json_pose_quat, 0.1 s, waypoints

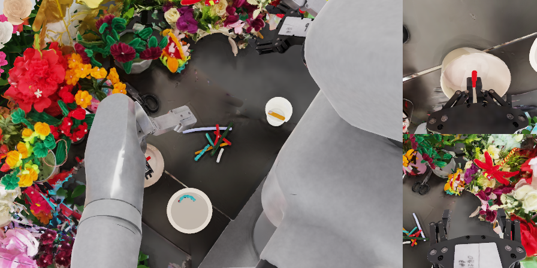R 268 -226 229, 82 11 -56, 15 -99 3, 70. L 339 102 42, 0 -1 -100, -94 35 0, 4. Camera 63 261 1249, 17 -23 -96, -81 -59 0
{"right": {"position": [0.268, -0.226, 0.229], "rotation": [0.024, -0.881, -0.073, -0.467], "gripper": 0.070}, "left": {"position": [0.339, 0.102, 0.042], "rotation": [0.003, 0.570, -0.822, 0.002], "gripper": 0.004}}

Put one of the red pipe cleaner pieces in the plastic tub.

{"left": {"position": [0.339, 0.103, 0.029], "rotation": [0.003, 0.562, -0.827, 0.001], "gripper": 0.001}}
